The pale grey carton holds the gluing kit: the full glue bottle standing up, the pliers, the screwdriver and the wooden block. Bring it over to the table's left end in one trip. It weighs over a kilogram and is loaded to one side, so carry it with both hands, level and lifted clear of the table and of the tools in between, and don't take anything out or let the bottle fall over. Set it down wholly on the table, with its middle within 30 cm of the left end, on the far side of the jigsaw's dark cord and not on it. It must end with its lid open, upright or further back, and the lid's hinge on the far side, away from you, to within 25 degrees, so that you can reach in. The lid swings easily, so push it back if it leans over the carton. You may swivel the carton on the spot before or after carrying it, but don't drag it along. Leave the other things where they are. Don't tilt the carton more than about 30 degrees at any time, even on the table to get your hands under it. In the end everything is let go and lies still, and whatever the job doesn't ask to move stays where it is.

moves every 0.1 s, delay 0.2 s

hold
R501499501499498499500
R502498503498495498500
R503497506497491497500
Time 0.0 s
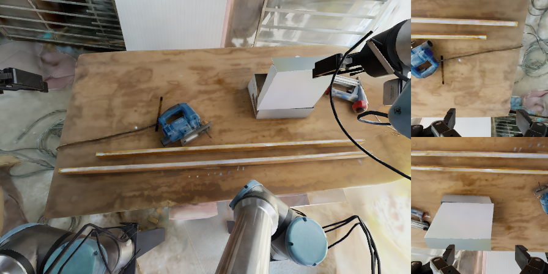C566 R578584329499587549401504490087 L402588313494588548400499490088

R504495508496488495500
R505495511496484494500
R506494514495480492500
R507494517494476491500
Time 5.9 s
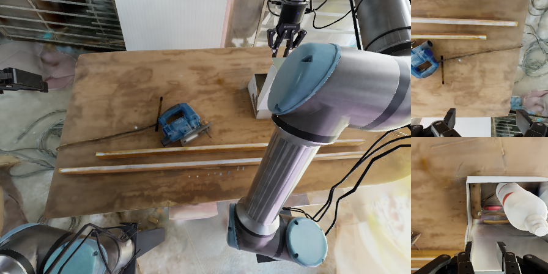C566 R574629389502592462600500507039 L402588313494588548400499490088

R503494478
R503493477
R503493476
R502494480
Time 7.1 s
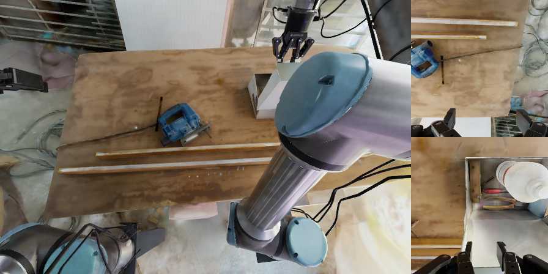C566 R576626374502592462600500507039 L402588313494588548400499490088

R501497486
R501497487
R501497488
R501498489
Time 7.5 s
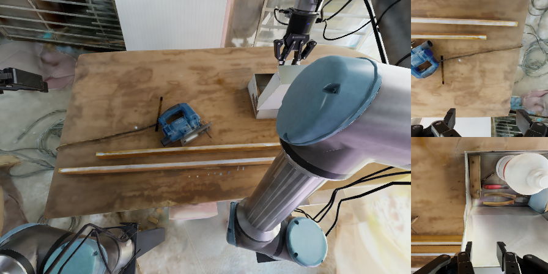C566 R576625370502592462600500507039 L402588313494588548400499490088

R501498490
R501498491
R501498491
R501498492
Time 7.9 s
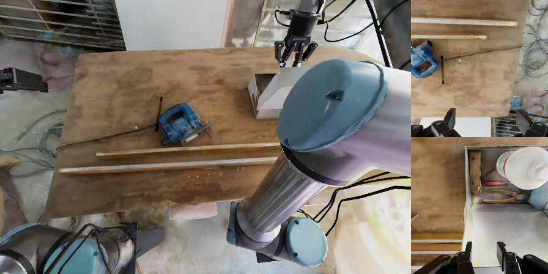C566 R576624368502592462600500507039 L402588313494588548400499490088

R501498493
R501499494
R501499494
R501499494
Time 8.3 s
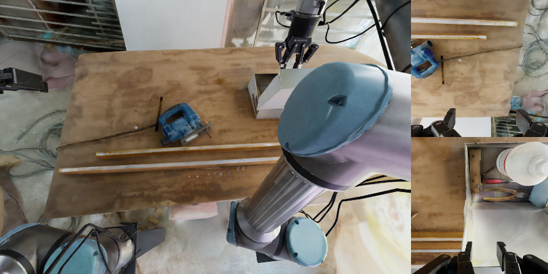C566 R576624366502592462600500507039 L402588313494588548400499490088

R501499495
R501499495
R501499495
R501499495
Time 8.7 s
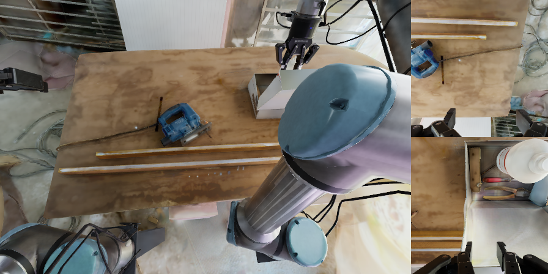C566 R576624365502592462600500507039 L402588313494588548400499490088

R501499495
R501499495
R501499495
R501499495
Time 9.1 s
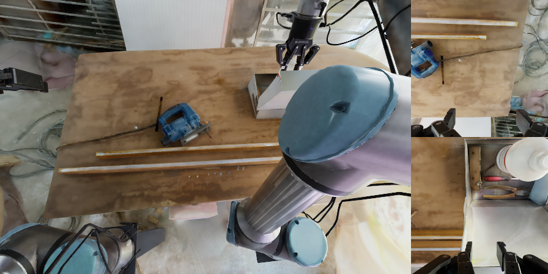C566 R576624364502592462600500507039 L402588313494588548400499490088

R501499496
R501499497
R501499498
hold
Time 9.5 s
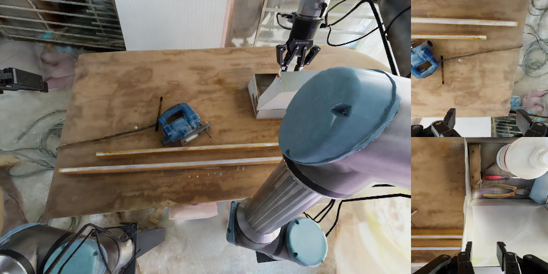C566 R577623363502592462600500507039 L402588313494588548400499490088

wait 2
R498502505
R497505510
R495508516
R494510520
R493511522
R493512522
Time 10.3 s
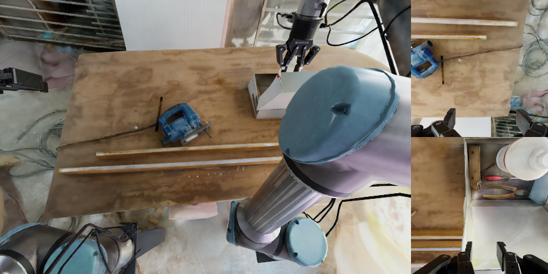C566 R577624364502593462600500507039 L402588313494588548400499490088

R493511522
R493513521
R493515519
R492517518
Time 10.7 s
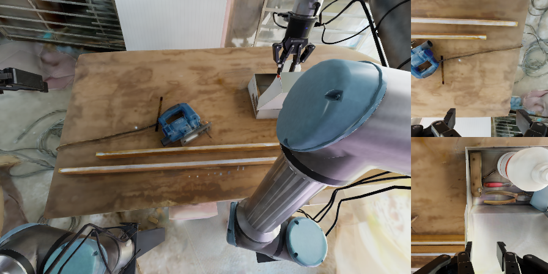C566 R575627369503593462600500507039 L402588313494588548400499490088

R492519517
R492519517
R492520516
R492519516
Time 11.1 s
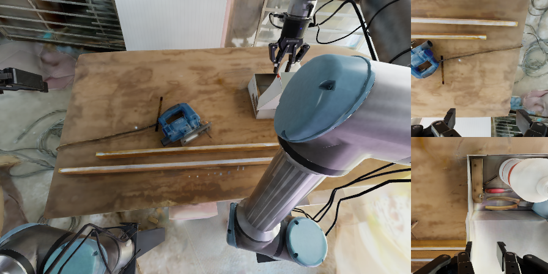C566 R574630373503593462600500507039 L402588313494588548400499490088

R492520514
R492521513
R492521512
R492522512
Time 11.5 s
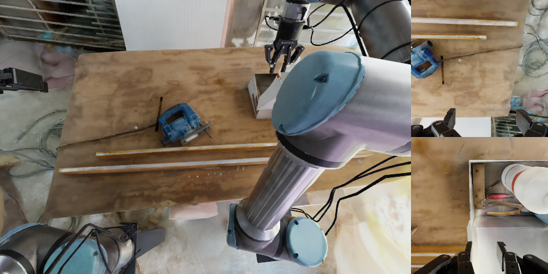C566 R572635377503593462600500507039 L402588313494588548400499490088

R492523511
R492524511
R492523510
R492523510
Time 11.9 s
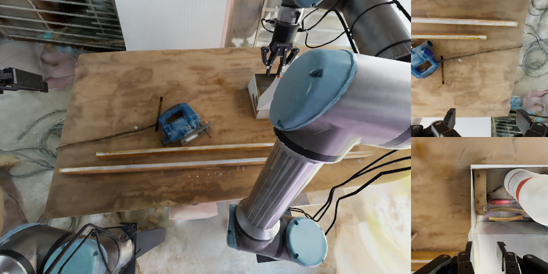C566 R571640379503593462600500507039 L402588313494588548400499490088

R491523510
R491524510
R491524510
R492524510
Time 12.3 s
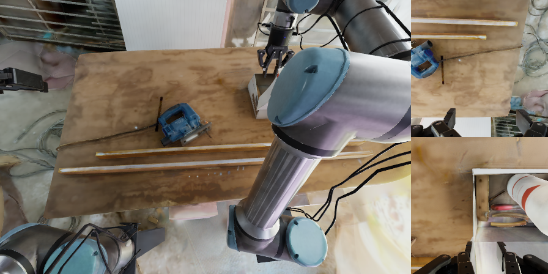C566 R569645382503593462600500507039 L402588313494588548400499490088

R492523509
R492522509
R493518507
R494517507
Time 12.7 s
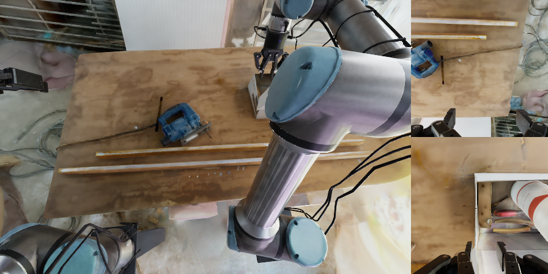C566 R567650384503593462600500507039 L402588313494588548400499490088

R494516506
R494515506
R494515506
R495514505
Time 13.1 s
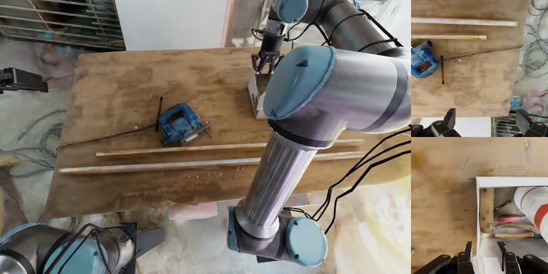C566 R566654386503593462600500507039 L402588313494588548400499490088

R495513505
R495512504
R496511504
R496510504
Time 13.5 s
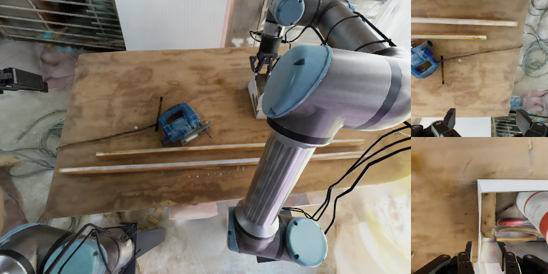C566 R565657387503593462600500507039 L402588313494588548400499490088

R496509503
R496509503
R496508503
R496507503
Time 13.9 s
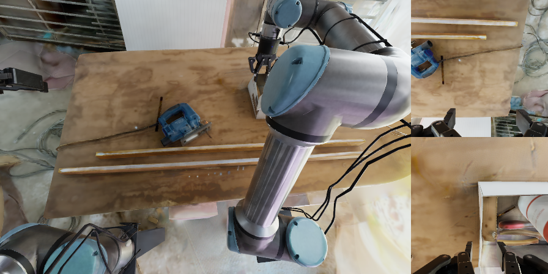C566 R565659388503593462600500507039 L402588313494588548400499490088

R497507503
R497506503
R497506503
R497505503
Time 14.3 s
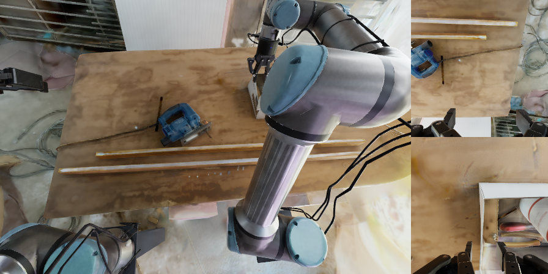C566 R564660388503593462600500507039 L402588313494588548400499490088

R497505503
R497505502
R497505502
R497505502
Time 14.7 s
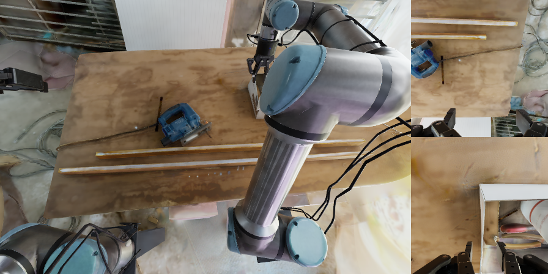C566 R564661388503593462600500507039 L402588313494588548400499490088

R497505502
R497505502
R497505502
R498504502
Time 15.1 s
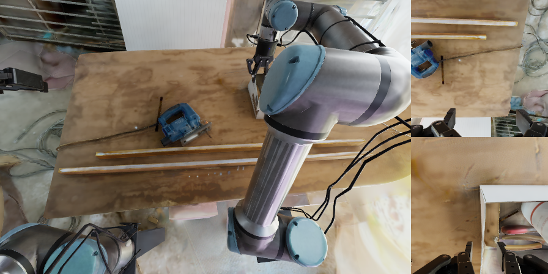C566 R564662389503593462600500507039 L402588313494588548400499490088

R498503502
R498502502
R498502501
R498501501
